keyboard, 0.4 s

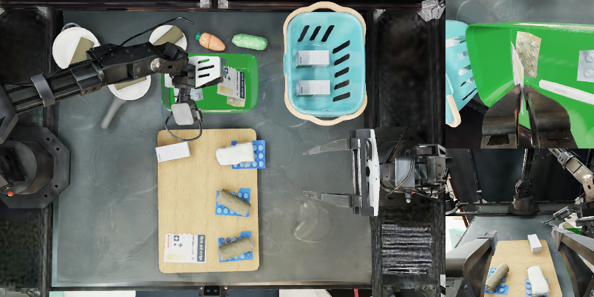R 164 576 -23, -100 0 -3, -3 -1 100, 63. L 5 766 191, 57 82 0, -82 57 -1, 1. Camera 868, 2 100 4, 100 -2 0

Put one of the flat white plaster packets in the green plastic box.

L> d1 f8 x1
